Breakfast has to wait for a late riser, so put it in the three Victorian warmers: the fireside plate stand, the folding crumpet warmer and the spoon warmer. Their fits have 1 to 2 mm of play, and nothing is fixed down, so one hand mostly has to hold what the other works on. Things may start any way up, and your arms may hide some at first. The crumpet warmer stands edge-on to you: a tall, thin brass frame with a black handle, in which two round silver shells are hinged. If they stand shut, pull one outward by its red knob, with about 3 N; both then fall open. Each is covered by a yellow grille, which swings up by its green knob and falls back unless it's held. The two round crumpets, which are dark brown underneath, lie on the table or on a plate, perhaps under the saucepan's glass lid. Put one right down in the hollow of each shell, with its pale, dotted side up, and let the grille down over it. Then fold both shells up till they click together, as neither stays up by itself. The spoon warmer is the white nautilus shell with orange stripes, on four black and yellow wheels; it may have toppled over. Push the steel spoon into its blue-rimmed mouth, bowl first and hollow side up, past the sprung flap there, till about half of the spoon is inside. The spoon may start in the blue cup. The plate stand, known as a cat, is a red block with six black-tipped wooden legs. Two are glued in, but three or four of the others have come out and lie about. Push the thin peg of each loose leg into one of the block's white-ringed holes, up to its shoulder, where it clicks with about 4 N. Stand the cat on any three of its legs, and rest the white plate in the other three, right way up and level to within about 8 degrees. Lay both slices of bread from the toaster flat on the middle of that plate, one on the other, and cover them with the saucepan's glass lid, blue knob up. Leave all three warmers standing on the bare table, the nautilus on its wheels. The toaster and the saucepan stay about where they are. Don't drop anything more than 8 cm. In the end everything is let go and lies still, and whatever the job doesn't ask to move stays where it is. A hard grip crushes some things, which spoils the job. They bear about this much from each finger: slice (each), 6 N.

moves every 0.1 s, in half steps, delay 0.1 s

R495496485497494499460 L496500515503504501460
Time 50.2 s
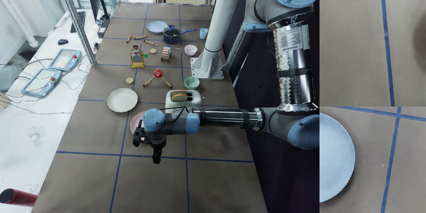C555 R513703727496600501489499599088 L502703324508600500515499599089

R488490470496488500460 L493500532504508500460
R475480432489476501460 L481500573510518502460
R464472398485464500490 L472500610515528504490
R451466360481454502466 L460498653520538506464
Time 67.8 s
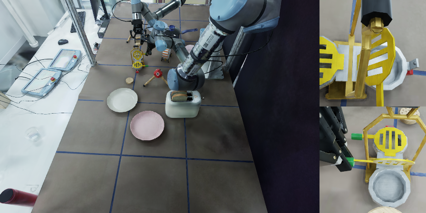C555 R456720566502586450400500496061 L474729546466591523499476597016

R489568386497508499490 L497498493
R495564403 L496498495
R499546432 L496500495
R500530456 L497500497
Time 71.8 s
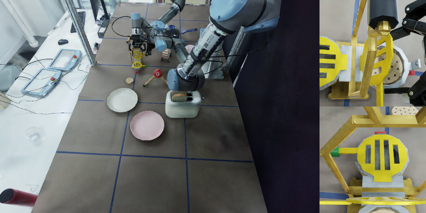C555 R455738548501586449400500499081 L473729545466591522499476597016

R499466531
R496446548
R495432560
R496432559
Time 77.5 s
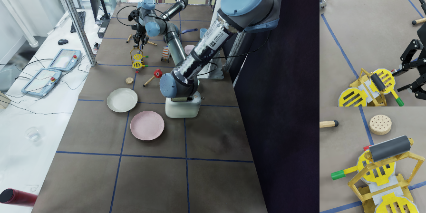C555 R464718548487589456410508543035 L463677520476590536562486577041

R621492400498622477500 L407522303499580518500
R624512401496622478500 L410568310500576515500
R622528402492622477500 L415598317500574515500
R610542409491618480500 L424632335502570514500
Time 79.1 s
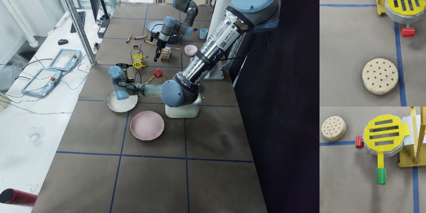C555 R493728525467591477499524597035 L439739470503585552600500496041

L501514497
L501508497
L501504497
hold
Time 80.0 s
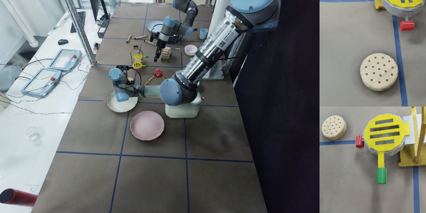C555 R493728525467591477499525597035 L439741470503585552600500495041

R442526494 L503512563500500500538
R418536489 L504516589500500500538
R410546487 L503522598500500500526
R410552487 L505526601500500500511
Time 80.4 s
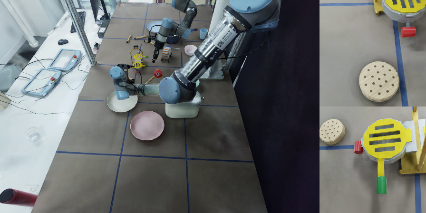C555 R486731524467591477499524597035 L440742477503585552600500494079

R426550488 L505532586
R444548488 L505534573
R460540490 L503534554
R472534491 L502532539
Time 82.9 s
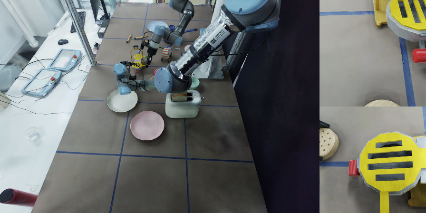C555 R475741521467591476498525597016 L441750492503585552600500494062

R500462504 L500432496
R499452512 L513400505
R498446519 L527374516
R498446529 L552354536500492500490
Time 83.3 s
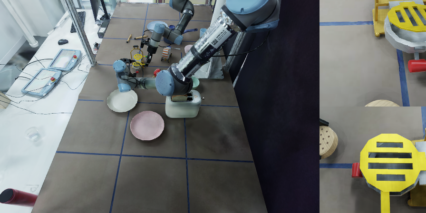C555 R475737522467591476498525597016 L442741493503585552600500494062

R499448536 L572342550500486500490
R499456540 L579356567500486500490
R500464542 L580372578500486500490
R500476533 L563434592500490500490
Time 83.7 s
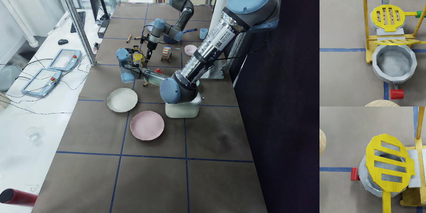C555 R475731526467591476498525597016 L449724500501585552600500499062

R499486522 L543490603
R500492513 L524534608
R500496504 L511560614
L504562599
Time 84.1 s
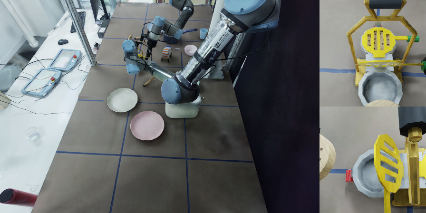C555 R475729529467591476498525597016 L454722512499585552600500502062

L501558583
L500540557
L501526535
L499514518
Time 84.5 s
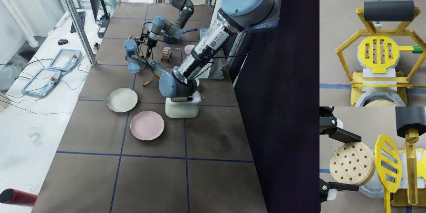C555 R475729529467591476498525597016 L455729522499585552600500502062

L500508509
L500504504
hold
hold
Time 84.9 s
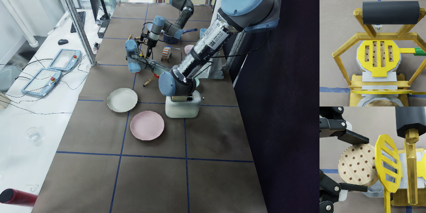C555 R475729529467591476498524597016 L455730523499585552600500502062

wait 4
L500506500
L499514503
L501520506
L500524509
L500528509
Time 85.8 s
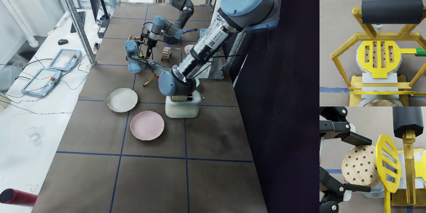C555 R475729529467591476498525597016 L455731523499585552600500502062

L500528509
L501526506
L501524506
L502520504
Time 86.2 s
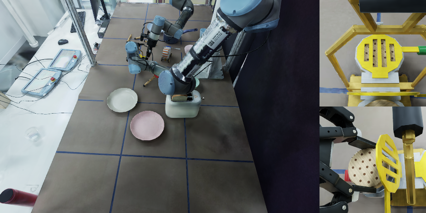C555 R475729529467591476498525597016 L455734524499585552600500502062

L502518504
L501518502
L501518502
L499514503
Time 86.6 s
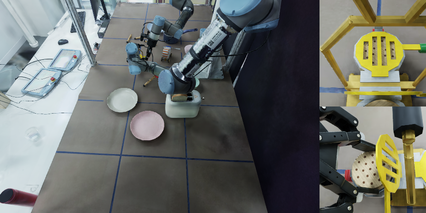C555 R475729529467591476498525597016 L455737524499585552600500502062

L499508503
L501504502
hold
hold
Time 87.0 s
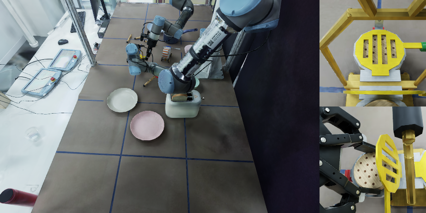C555 R475729529467591476498525597016 L455738525499585552600500502062

hold
L500500500499500498521
L500500500499500498521
L500500500499500498521
L500500500499500498521
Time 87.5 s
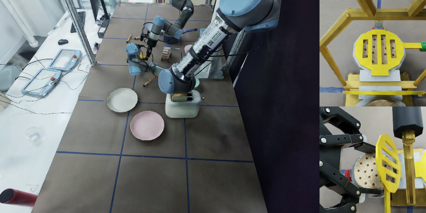C555 R475729529467591476498525597016 L455738525499585552600500502062

L498498496500500500520
L497494495
L496482482
L496468473
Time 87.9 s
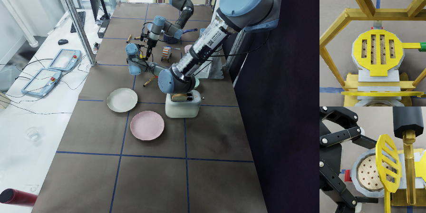C555 R475729529467591476498525597016 L455737525500585552600499502082

L496450453
L496434440
L498436410492500502500
L499444384483500501500
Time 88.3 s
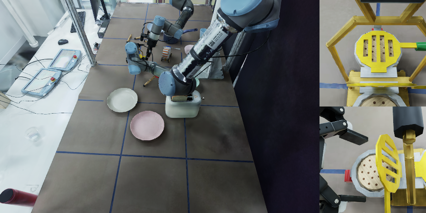C555 R475729529467591476498525597016 L455731520500585552600499502082

L501468363474500501500
L501488350467500500500
L501502365467500500500
L503508386471500500500
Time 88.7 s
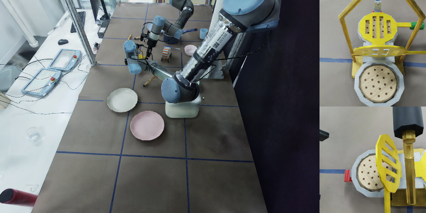C555 R475729529467591476498525597016 L455728504500591542600499502082

L501508420480500500500
L499504450487500501500
L497502470494500501500
L497500484
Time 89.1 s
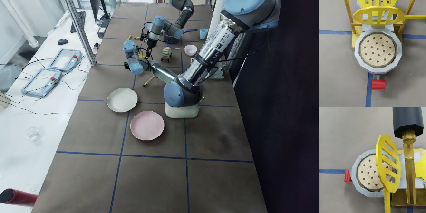C555 R475729529467591476498525597016 L455729496500594535600499502082

L498500490
L498500492
L499500494
L498500496
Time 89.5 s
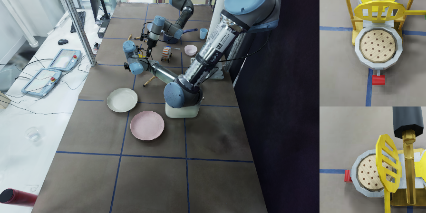C555 R475729529467591476498525597016 L455729494500594534600499502082

hold
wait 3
R499506489
R501510478
R502524466
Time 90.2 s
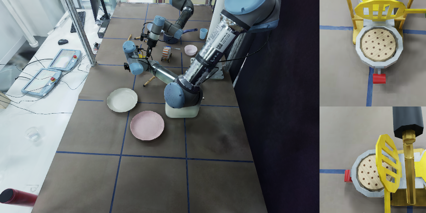C555 R475729528467591476498525597016 L455729494500594534600500502082

R502536457
R500548458
R499558461
R499558470
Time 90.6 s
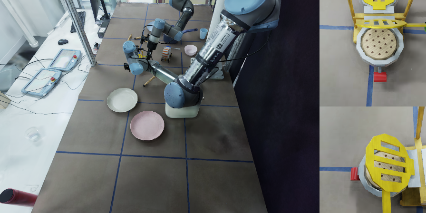C555 R475733524467591476498524597016 L455729494500594534600500502082

R499558478
R500542485
R500528491
R499514494
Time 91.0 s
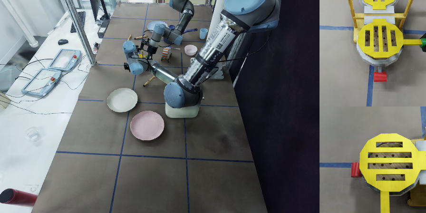C555 R475740522467591477498524597016 L455729494500594534600500502082

R499506494
R499502494
R499500494
R499498494
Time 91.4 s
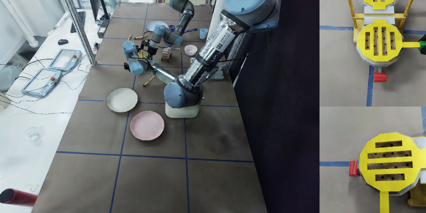C555 R475741521467591477498524597016 L455729494500594534600500502082

R498498496
hold
hold
hold
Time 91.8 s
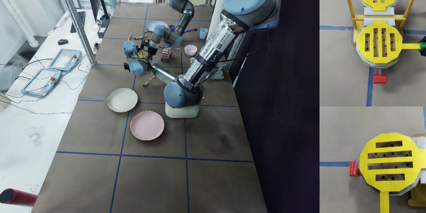C555 R475741521467591476498525597016 L455729494500594534600500502082

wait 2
R499500503500500500524 L500500500500500500460
R501500502500500500524 L500500500500500500460
R501500502500500500524 L500500500500500500460
R501500502500500500524
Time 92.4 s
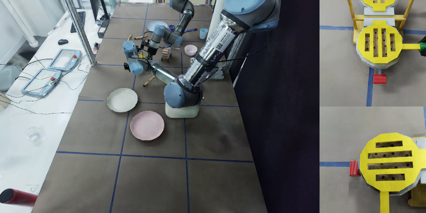C555 R475741521467591476498525597023 L455729494500594534600500502071

R505484506500500500517 L500500500500500500471
R511472510 L500500500500500500486
R519440518502498499500
R527412525502496499500
